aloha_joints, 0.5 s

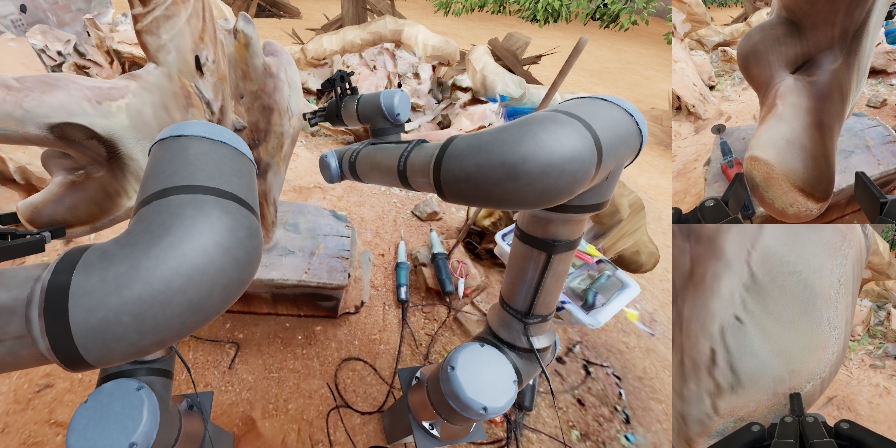R joints -66 -111 -101 5 109 -10, 707 -33 463, 64 64 -42, 71 -71 0, 0. L joints 7 -61 -118 -136 45 144, 308 459 471, 76 -41 -50, -47 -88 0, 87. Camera -100 6 891, 66 -13 -74, -12 -99 6
[0.118, -1.060, -2.061, -2.370, 0.780, 2.518, 1.00, -1.153, -1.935, -1.765, 0.094, 1.901, -0.168, 0.00]

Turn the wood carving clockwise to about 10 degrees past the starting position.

[0.110, -1.056, -2.108, -2.311, 0.766, 2.497, 0.99, -1.119, -1.894, -1.823, 0.117, 1.839, -0.137, 0.00]
